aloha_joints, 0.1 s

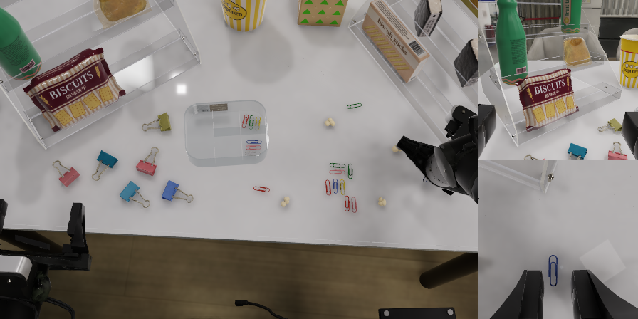R joints 1 94 -46 -22 29 58, 310 -321 37, 25 -19 -95, -58 -82 1, 17. L joints -3 3 0 -1 7 0, 180 289 178, 100 -1 -3, -1 -100 -6, 90. Camera 7 6 850, 36 1 -93, 4 -100 0
[-0.052, 0.047, 0.001, -0.016, 0.123, 0.005, 1.00, 0.010, 1.642, -0.801, -0.391, 0.505, 1.016, 0.20]

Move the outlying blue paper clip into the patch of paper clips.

[-0.052, 0.047, 0.001, -0.016, 0.123, 0.005, 1.00, -0.017, 1.703, -0.795, -0.397, 0.412, 1.001, 0.21]
